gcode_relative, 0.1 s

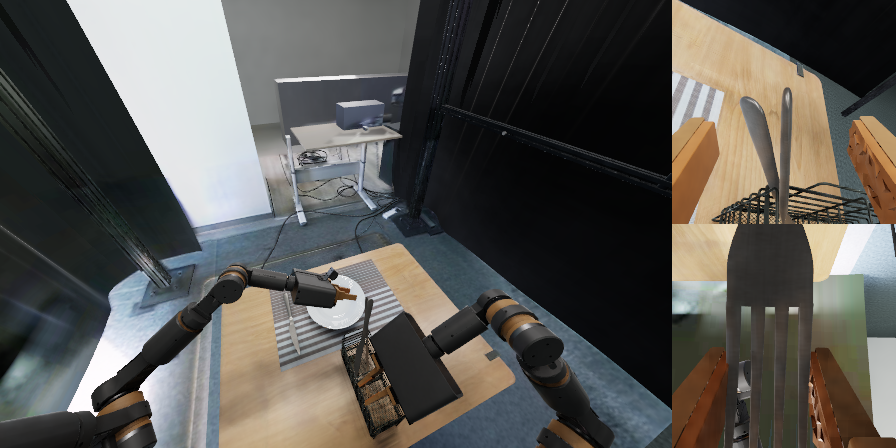R 261 -61 232, -26 71 -66, -94 -34 0, 22. L 467 -33 236, 6 -92 -38, -77 -28 57, 40. Base. Camera 145 -1 741, 77 0 -64, 0 -100 0

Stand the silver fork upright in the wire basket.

T1 G91 G1 X0.1 Y1.1 Z-1.3 A0.2 B0.4 C-0.1 S0.0
T2 G91 G1 X0.2 Y-0.1 Z0.3 A0.0 B0.0 C0.0 S40.1
